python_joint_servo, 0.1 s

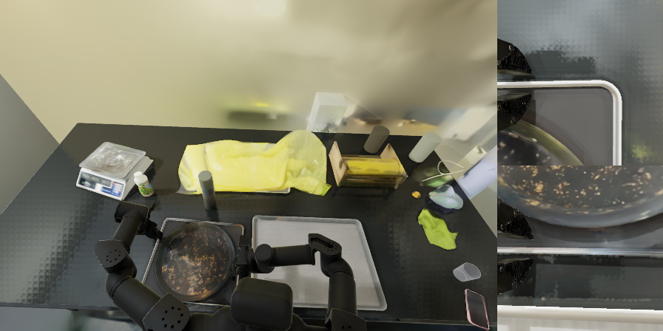R joints -74 -16 102 -108 -161 -5 -74, 265 93 27, -9 10 -99, 0 -99 -10, 23. L joints -76 64 -82 -57 67 71 -26, 428 559 26, 9 -10 -99, 1 -99 10, 22. Camera -42 39 1235, 65 4 -76, 9 -100 2
right.servo_j([-1.297, -0.271, 1.782, -1.887, -2.807, -0.092, -1.286])
right.gripper.move(0.023)
left.servo_j([-1.320, 1.121, -1.435, -0.994, 1.165, 1.240, -0.461])
left.gripper.move(0.022)

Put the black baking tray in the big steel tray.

right.servo_j([-1.292, -0.270, 1.787, -1.878, -2.803, -0.086, -1.278])
left.servo_j([-1.314, 1.113, -1.439, -0.983, 1.164, 1.232, -0.465])
left.gripper.move(0.023)
